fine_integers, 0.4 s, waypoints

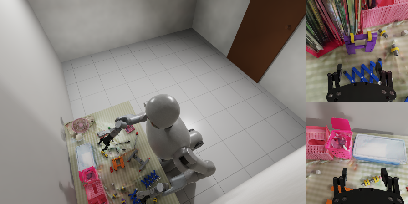R 467 -236 287, 80 11 -59, 13 -99 -1, 69. L 353 242 146, 79 -9 -60, -13 -99 -2, 69. Camera 327 463 1615, -26 -56 -79, -90 43 0
46664,-23553,28750,-27348,-1716,-13956,6940,35319,24151,14613,27699,-1900,13813,6940

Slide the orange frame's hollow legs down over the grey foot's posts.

43605,-21916,28115,-28614,-664,-12134,3113,35319,24151,14613,27699,-1900,13813,6940
